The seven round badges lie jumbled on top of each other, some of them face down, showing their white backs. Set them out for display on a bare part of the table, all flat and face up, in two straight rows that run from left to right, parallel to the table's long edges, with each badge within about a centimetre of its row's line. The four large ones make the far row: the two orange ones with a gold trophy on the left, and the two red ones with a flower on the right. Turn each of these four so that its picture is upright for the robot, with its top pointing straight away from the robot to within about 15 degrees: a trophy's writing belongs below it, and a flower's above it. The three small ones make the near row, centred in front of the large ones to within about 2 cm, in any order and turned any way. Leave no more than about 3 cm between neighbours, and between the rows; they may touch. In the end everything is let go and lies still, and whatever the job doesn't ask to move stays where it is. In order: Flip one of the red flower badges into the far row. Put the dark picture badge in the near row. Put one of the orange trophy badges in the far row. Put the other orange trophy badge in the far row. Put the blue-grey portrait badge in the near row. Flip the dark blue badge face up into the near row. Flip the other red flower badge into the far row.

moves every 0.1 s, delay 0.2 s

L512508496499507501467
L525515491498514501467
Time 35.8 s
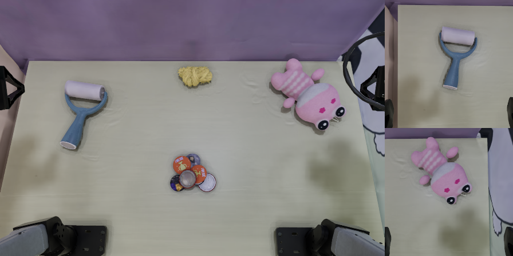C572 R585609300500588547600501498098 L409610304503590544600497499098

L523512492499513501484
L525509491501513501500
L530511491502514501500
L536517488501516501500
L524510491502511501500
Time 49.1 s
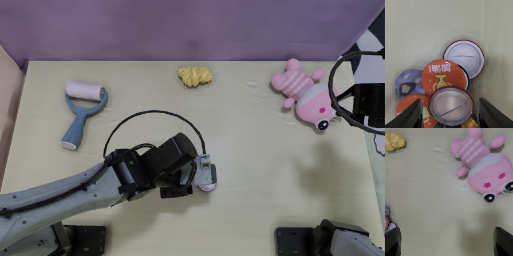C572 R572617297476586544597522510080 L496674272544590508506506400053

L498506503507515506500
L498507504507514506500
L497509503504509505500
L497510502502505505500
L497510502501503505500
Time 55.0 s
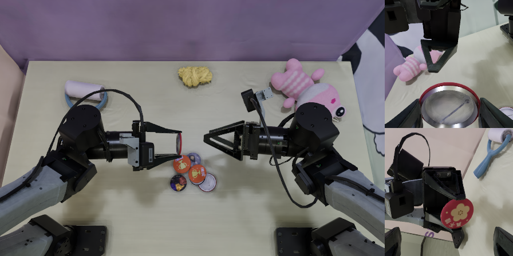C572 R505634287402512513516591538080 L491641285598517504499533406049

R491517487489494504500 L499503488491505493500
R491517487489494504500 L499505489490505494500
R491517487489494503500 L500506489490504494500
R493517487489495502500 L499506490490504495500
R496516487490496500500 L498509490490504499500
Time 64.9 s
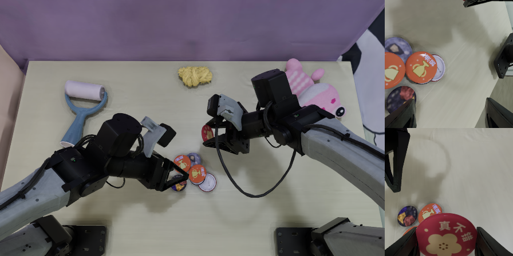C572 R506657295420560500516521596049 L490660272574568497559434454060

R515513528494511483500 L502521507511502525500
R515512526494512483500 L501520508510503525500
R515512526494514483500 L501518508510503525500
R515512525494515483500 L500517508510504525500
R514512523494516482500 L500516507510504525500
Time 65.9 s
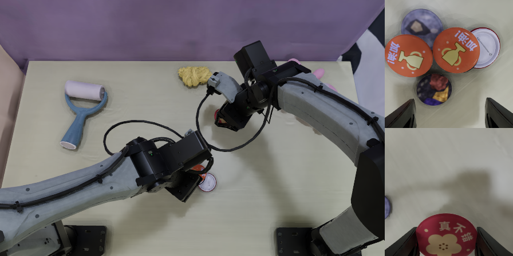C572 R517671310459591502557524579049 L492673270519598502575487436060

R509509515498518481500 L498504505504500504500
R508509514499518482500 L499504504503500503500
R508509513500518481500 L499504503502500503500
R508510511500516484500 L499504502
R508511511501513487500 L499502501
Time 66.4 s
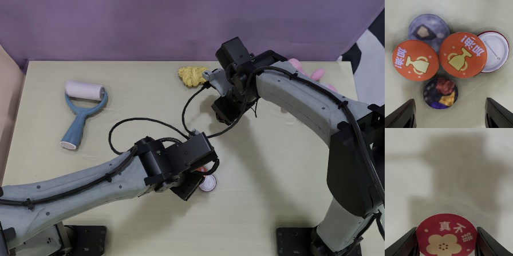C572 R520676314483599502576512564049 L492673271515599506575492434060

R507507508501509492500
R505506504500505495500
R502505502499502497500
R501506500
R500506500498500498500
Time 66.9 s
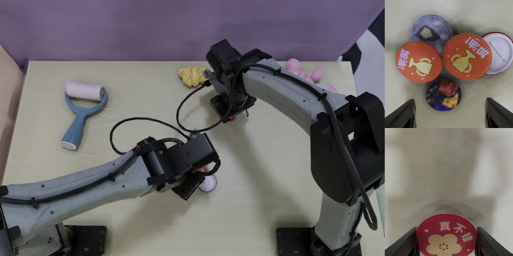C572 R523680317497600502584501554049 L491674272513599507575495434060

R500506498
R500507498497500498500
R500507498
R499504499
hold
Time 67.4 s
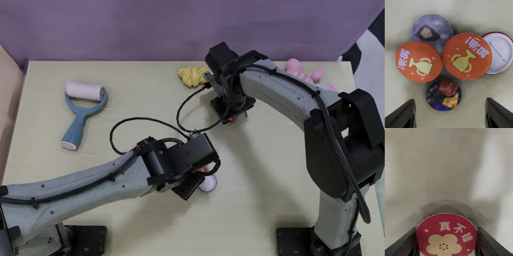C572 R523684316500600500585500553049 L491674272513599507575495434060

hold
hold
hold
hold
hold
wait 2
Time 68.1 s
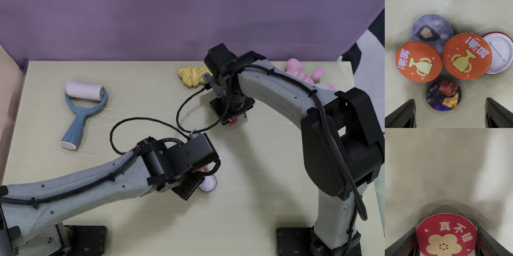C572 R523684316500600499585500553049 L491674272513599507575495434060

hold
R500500500500500500516
R500500500500500500516
R500500500500500500509
hold
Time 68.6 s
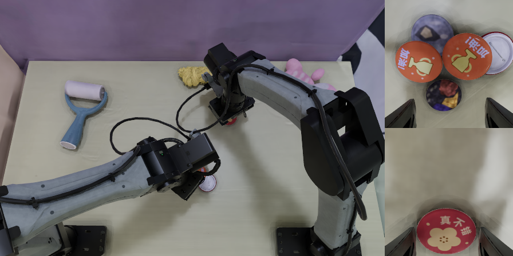C572 R523684316500600499585500553060 L491674272513599507575495434060

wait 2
R499494502501500501500 L498508497499500502500
R498487503503500502500 L495514494498500504500
R497480505505500503500 L492519493497500506500
R496474506507500504500 L490521493497500507500
R503464504506500504500 L488523494497499507500
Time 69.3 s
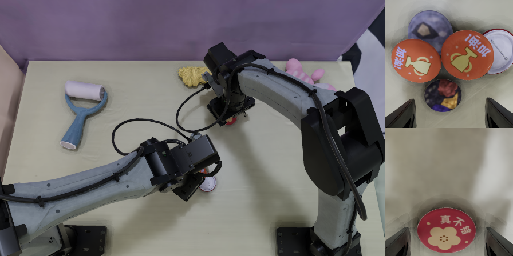C572 R523684316500600499585500553064 L491676271511599506575496434060

R510455502505500503500 L487523494496499508500
R520454498504500503500 L487521495497499507500
R527457497504499503500 L488519495497499506500
R529466497504500503500 L489514496498499505500
R534473491502500501500 L490510496499499504500
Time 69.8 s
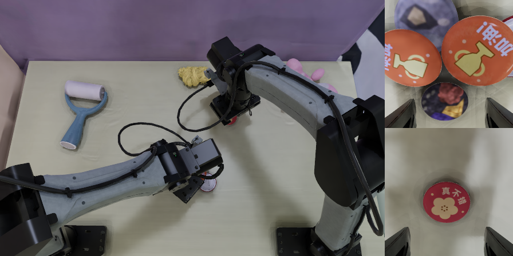C572 R525674314500600500584500554064 L489682269503600502575499433060

R537480483 L491508497
R533485483 L492506497
R531484486500499500500 L492506497
R528485486 L492506497
R528487486499499500500 L492506498
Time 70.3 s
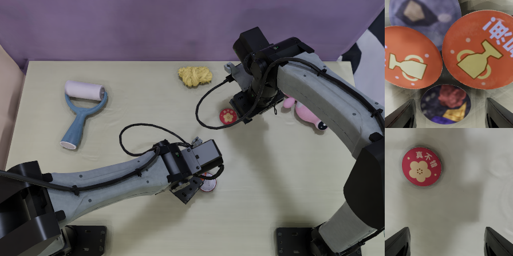C572 R536665312499600501585500553064 L489684269501600501575500433060

R523489488 L494504499
R520491489 L497502500
R518492489 L499501501
R517492489499500500500
R516492490
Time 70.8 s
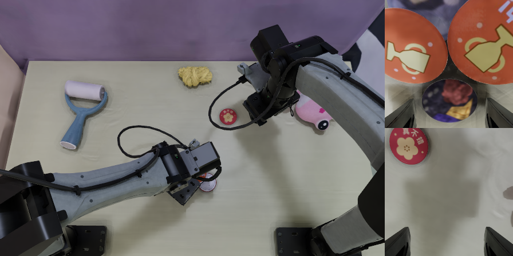C572 R543662309500600500584500554064 L487685268499600500575501434060

R515492491
R514491492
R515491492
R512494492
R510496492
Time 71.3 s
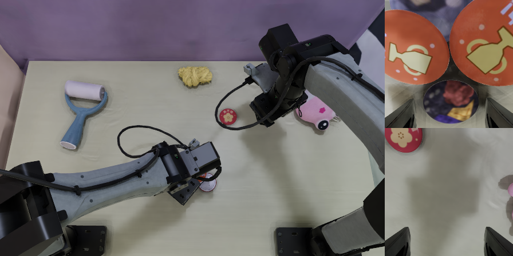C572 R546660307500600499584501554064 L487685268499600501575501434060

R509497492
R509498492
R508498492
R508497493
R506497496
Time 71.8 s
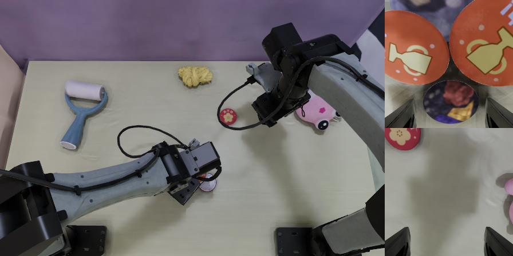C572 R547659307500600499584501554064 L487685268499600501575501434060

R503498497
R501501498
hold
hold
hold
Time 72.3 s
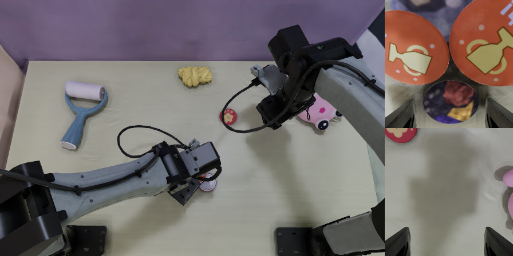C572 R549658305500600500584500554064 L487685268499600501575501434060

hold
L500500500500500500495
L500500500500500500495
L500500500500500500490
L500500500500500500490
L500500500500500500490
L500500500500500500490
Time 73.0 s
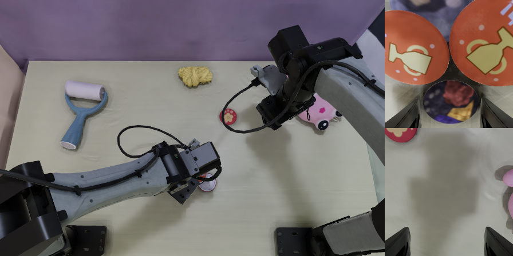C572 R549658305500600499584500554064 L487685268499600501575501434050

L500500500500500499490
L500500500500500500492
L500500500499500500495
L500500500500500500495
L503493502501500497505
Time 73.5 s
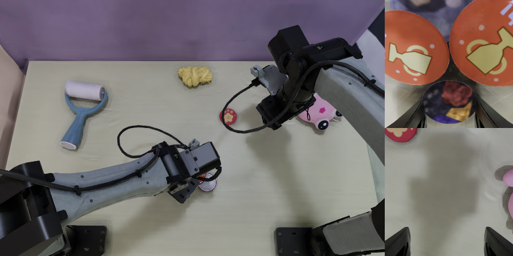C572 R549658305500600499584500554064 L487685268499600501575501434043

L505486503502500495500
L509471505505500490500
L514455507507500485500
L513460507506500486500
L508475504504500491500
L504489502501500496500
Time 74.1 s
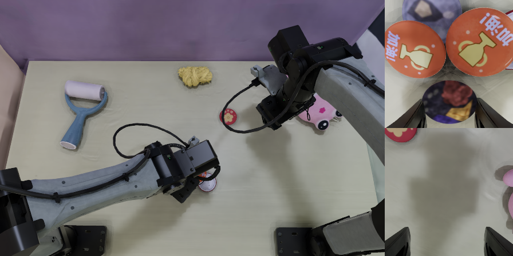C572 R549658305500600499584500554064 L489679269507600505575498434043

L503492502
L502493502
L503492501
L503493501
L503493501
L502495501
L502496500
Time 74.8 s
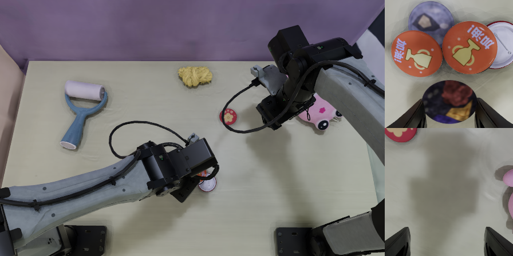C572 R549658305500600499584500554064 L490675270511599507575496434043

L502497500
L502498500
L501498500
L501498501
L501498501
L502499501
L502499501
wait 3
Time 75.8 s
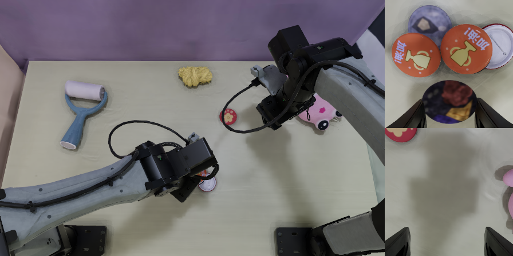C572 R549658305500600499584500554064 L490674270513599507575495434043

hold
L499493510
L498487520500500502500
L496488533500500502500
L493496540500500503500
L491507531499501505500
L488514530498502506500
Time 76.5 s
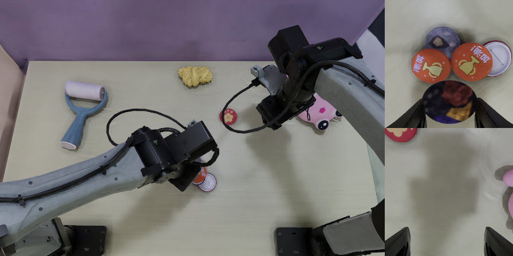C572 R549658305500600499584500554064 L491668277514599508576495435043

L488515533498503506500
L490513526498502504500
L489516524498502504500
L489518524498502504500
L488523527498501505500
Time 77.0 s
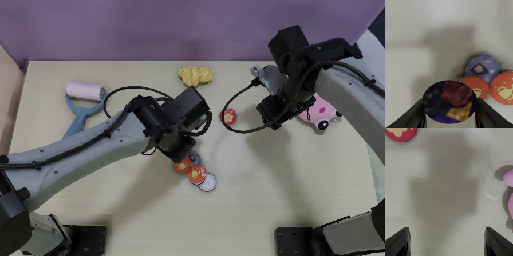C572 R549658305500600499584500554064 L488670291510599508576497435043

L487525524497501506500
L491520515498502505500
L492520511498501504500
L493521508499501503500
L494521508
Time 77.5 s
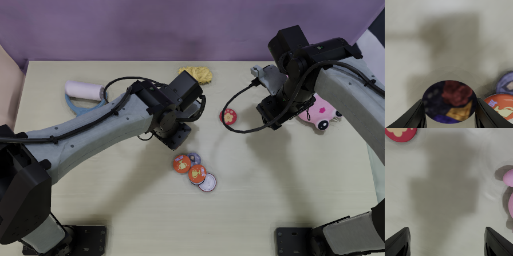C572 R549658305500600499584500554064 L484675299506600506575499434043

L493522504498500504500
L492522499496500505500
L492523498496499505500
L493521499496499504500
L493521498497499504500
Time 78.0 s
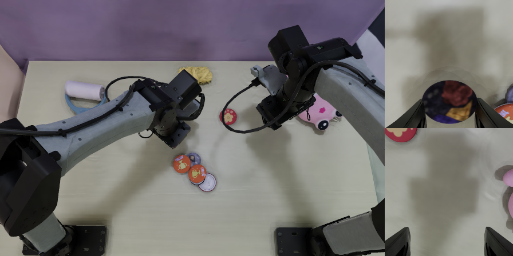C572 R549658305500600499584500554064 L484678301505600505575499433043

L493521498496499504500
L493521498496499504500
L493519498497499504500
L493515498498499504500
L494513499498499503500
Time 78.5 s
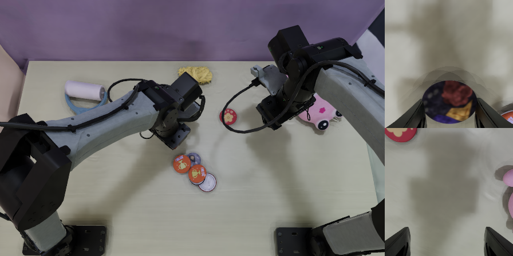C572 R549658305500600499584500554064 L483682300503600502575499433043

L494513499498499503500
L494513499498499503500
L494513499498499503500
L495511499498499502500
L496507499
L497504499
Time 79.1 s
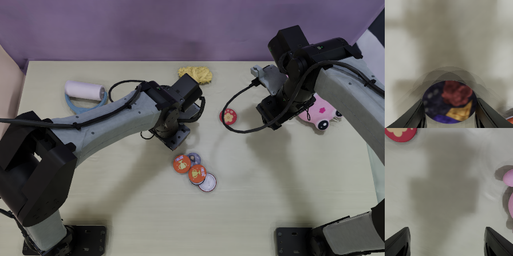C572 R549658305500600499584500554064 L482684300501600501575499434043

L497504498
L497504498
L497503497
L498502498
hold
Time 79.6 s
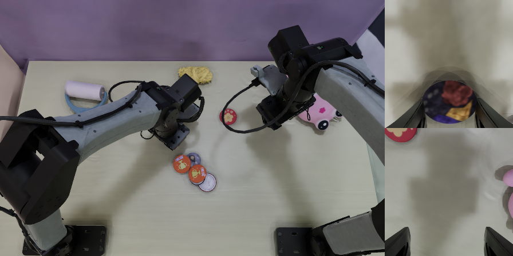C572 R549658305500600499584500554064 L482685300501600500575499434043

hold
hold
L499500500500500501519
L500500500500500501519
L500500500500500500512
hold
